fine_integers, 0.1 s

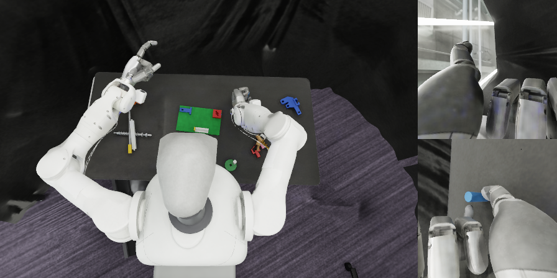R 601 -271 40, 60 -62 -50, -72 -70 1, 32, tips -39 -79 197, -37 -118 196, -17 -77 100, 3 -78 93, 23 -84 83. L 562 124 427, 17 -96 21, 97 13 -20, 96, tips -58 44 200, -61 158 197, -20 75 101, 1 77 96, 18 80 85. Camera -9 -42 1240, 30 -2 -95, -2 -100 1
60143,-27117,3986,22402,-9398,12821,3160,-3891,-7922,19697,-3711,-11801,19612,-1723,-7734,9982,272,-7841,9318,2263,-8373,8338,56162,12381,42702,8341,12337,-13247,9599,-5773,4392,20000,-6119,15772,19702,-1965,7493,10058,81,7695,9572,1802,8040,8530

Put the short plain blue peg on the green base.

60326,-27335,3690,22358,-9469,12780,3256,-3887,-7928,19695,-3712,-11802,19612,-1723,-7734,9981,272,-7841,9318,2263,-8373,8338,56150,12387,42706,8329,12341,-13252,9600,-5770,4392,20000,-6121,15776,19700,-1965,7493,10058,82,7694,9573,1801,8042,8529
